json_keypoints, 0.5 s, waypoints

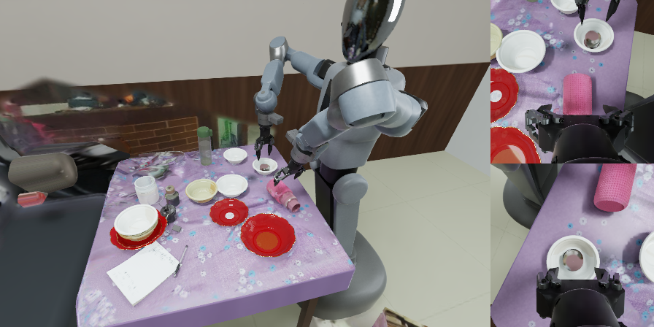R 264 -244 91, 0 3 -100, 88 47 1, 73. L 247 3 111, 10 -36 -93, -96 -27 0, 103. Camera 605 775 773, -19 -81 -56, -97 23 0
{"right": {"points": [263.4, -246.7, 211.3, 223.0, -265.6, 90.7, 304.5, -221.6, 92.1]}, "left": {"points": [235.1, 45.7, 222.2, 187.7, -14.0, 111.0, 306.3, 19.4, 110.7]}}

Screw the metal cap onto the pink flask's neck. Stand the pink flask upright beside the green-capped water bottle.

{"right": {"points": [261.9, -237.1, 207.4, 221.4, -260.0, 87.5, 301.8, -214.2, 87.3]}, "left": {"points": [233.9, 40.8, 221.7, 185.8, -15.4, 108.9, 304.7, 16.8, 109.3]}}
